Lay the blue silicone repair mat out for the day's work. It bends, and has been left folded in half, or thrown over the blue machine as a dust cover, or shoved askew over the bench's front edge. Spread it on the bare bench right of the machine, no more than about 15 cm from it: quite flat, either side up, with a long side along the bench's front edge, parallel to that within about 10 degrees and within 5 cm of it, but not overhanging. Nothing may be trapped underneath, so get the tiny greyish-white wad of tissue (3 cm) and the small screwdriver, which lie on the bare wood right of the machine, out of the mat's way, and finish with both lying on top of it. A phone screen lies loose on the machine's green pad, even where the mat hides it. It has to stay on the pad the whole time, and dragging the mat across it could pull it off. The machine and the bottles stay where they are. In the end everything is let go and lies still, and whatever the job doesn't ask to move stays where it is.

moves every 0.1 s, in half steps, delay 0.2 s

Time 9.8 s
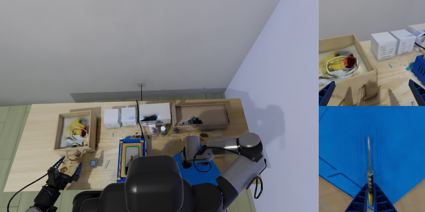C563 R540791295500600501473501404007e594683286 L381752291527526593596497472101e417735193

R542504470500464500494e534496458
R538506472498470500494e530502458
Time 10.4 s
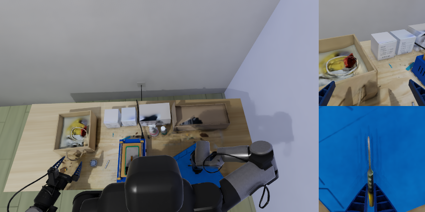C563 R551793288500600500506500400007e602682277 L381752291527526593596497472101e417735193

R502518496
R502514494
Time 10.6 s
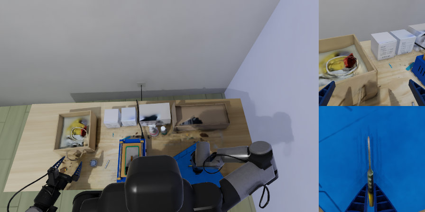C563 R551795288500600501507501400007e602683277 L381752291527526593596497472101e417735193

R502512496498498500494e504514492
R500510496e504516492
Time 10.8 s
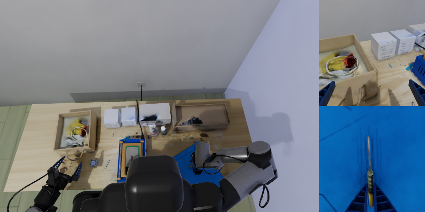C563 R551797288500600501508501400007e601684277 L381752291527526593596497472101e417735193

R500510496
R500510498500498502494
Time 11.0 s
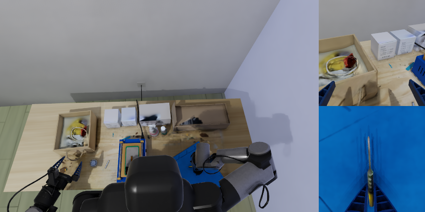C563 R552798288500600500509500400007e602685277 L381752291527526593596497472101e417735193

R498508500
R500504498500500500518
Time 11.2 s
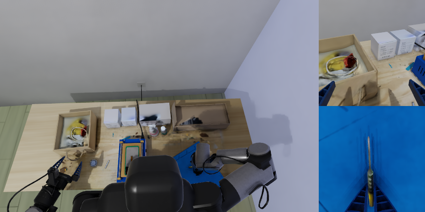C563 R552799287500600500509500400007e602686276 L381752291527526593596497472101e417735193

R500500498500500500518
R500500498500500500514
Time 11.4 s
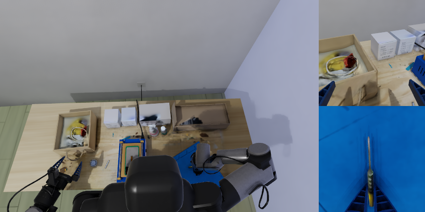C563 R552799287500600500510500401008e602686276 L381752291527526593596497472101e417735193

hold
hold
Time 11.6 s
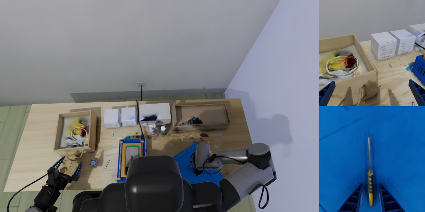C563 R552800287500600500510500401023e602687276 L381752291527526593596497472101e417735193

hold
hold
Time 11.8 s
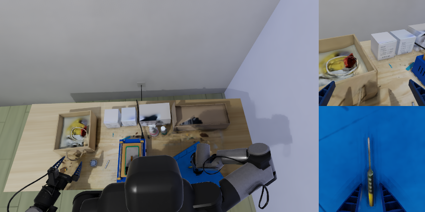C563 R552800287500600500510500401024e602687276 L381752291527526593596497472101e417735193

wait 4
R492458498500502494514
R482416495499502488514
R456430498501502478509
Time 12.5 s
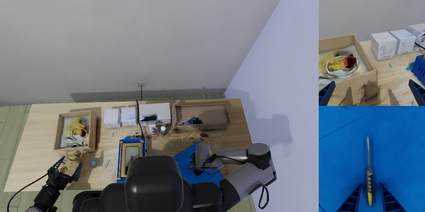C563 R552798286501600500509499400026e602686276 L381752291527526593596497472101e417735193

R442466497502504468500
R429488486500500466500
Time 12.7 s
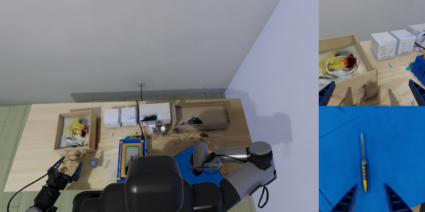C563 R551790285508600499507498400037e600685279 L381752291527526593596497472101e417735193

R431492488500500466500
R431492488498502466500e312494602
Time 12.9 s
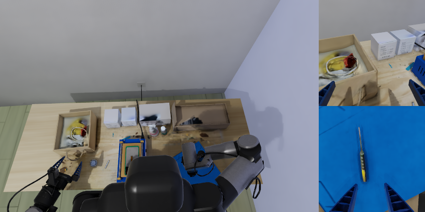C563 R545788284521598498504497400038e590690289 L381752291527526593596497472101e417735193

R436492495500500462500e297472579
R436490499504500470500
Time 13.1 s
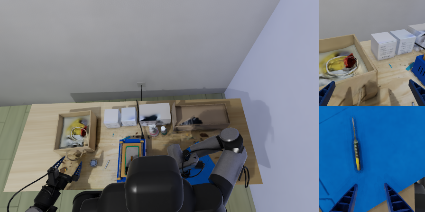C563 R539787281533594495501495400038e574694299 L381752291527526593596497472101e417735193

R430492492503504480500
R437494489503506486500e386490502
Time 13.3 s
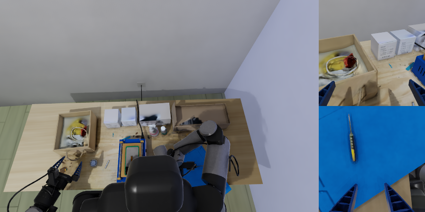C563 R532787279544589494499494400038e555692306 L381752291527526593596497472101e417735193

R433494488506504506500e430474502
R431494488507504524500
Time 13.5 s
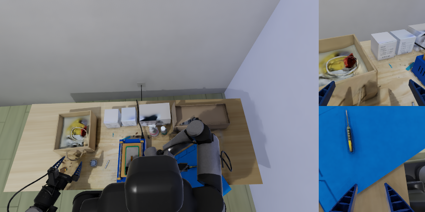C563 R526786277550586493496495400038e543692307 L381752291527526593596497472101e417735193

R452494491505502520500
R462494494505504524500e504466504
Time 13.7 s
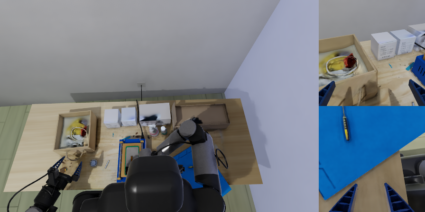C563 R519786276546589494494497400038e537690307 L381752291527526593596497472101e417735193

R458496492504504532500e520460505
R478494499505500520500
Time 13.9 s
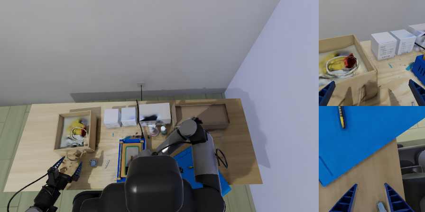C563 R514785275538592495493497400038e538688307 L381752291527526593596497472101e417735193

R480496495503502518500
R474498495505502524500
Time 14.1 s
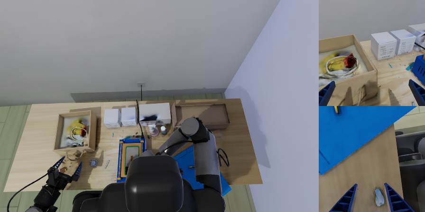C563 R511785274529596496492498400038e539685308 L381752291527526593596497472101e417735193

R476496493503502522500
R488498493499502512500
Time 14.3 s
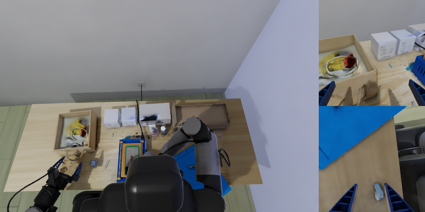C563 R508785274521598498491499400038e541684308 L381752291527526593596497472101e417735193

R488498495501502510500
R486498495501502512500
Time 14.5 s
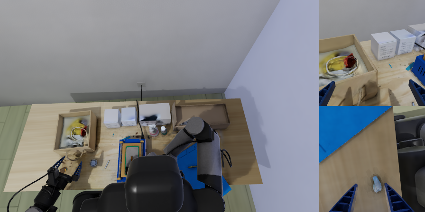C563 R506785273515599498491500400038e544684308 L381752291527526593596497472101e417735193

R486498493501500512500
R488500497501500510500
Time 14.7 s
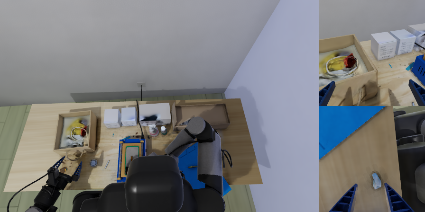C563 R505785273511599499490500401038e546684308 L381752291527526593596497472101e417735193

R490500495501500510500e520516497
R490500495501502510500e524520497
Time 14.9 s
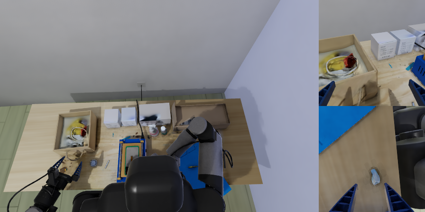C563 R503784273507600499490500401038e547685308 L381752291527526593596497472101e417735193

R490498493499502510500
R494498498
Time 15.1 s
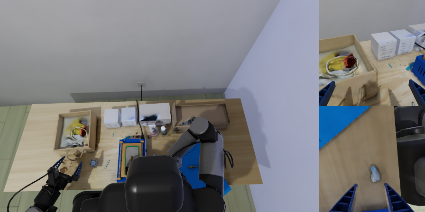C563 R502784272503600500490501401038e549686308 L381752291527526593596497472101e417735193

hold
hold
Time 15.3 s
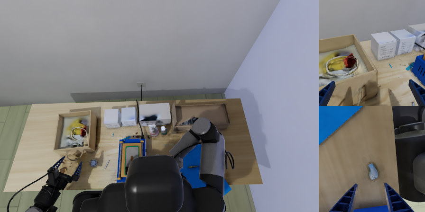C563 R502784272500600500489500401038e551687307 L381752291527526593596497472101e417735193

hold
hold
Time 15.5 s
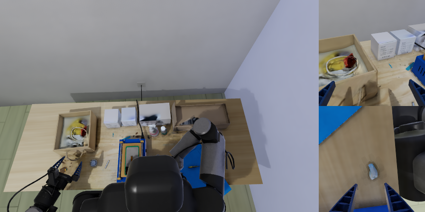C563 R502784272500600500489500401038e551687307 L381752291527526593596497472101e417735193

hold
R496526498
R494546496
R498550492
R500540494e505550490
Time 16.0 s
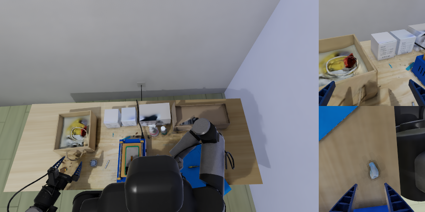C563 R501787272499600501489500401038e551689307 L381752291527526593596497472101e417735193

R500526496e511542489
R500522494
